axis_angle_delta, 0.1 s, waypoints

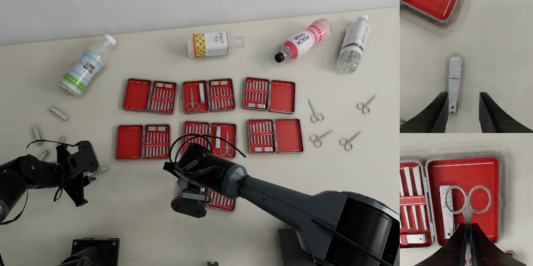R 187 10 60, -7 3 -100, 35 94 0, 5. L 226 309 56, 4 -13 -99, -93 -36 1, 28. Camera 156 -4 702, 24 -1 -97, -9 -100 -1

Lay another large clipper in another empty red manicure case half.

right position: -0.8 1.0 -0.8; rotation: -0.01 0.36 0.93 3.9; gripper: 0.0
left position: 0.2 0.9 -0.6; rotation: 0.07 0.50 -0.86 0.9; gripper: 2.8
